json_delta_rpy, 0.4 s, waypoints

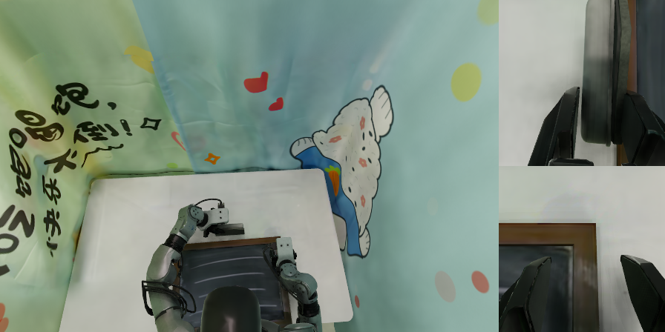R 266 -148 51, 68 4 -73, 5 -100 0, 51. L 343 57 68, -5 -57 -82, -100 -3 8, 27. Camera 69 -15 1066, 47 -3 -88, -3 -100 2

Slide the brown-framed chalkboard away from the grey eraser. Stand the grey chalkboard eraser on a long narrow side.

{"right": {"rotation": {"roll": -0.3, "pitch": -0.1, "yaw": -0.1}}, "left": {"position": {"x": 0.1, "y": 2.0, "z": -18.0}, "rotation": {"roll": 1.3, "pitch": -0.4, "yaw": -0.5}, "grip": 0.00}}
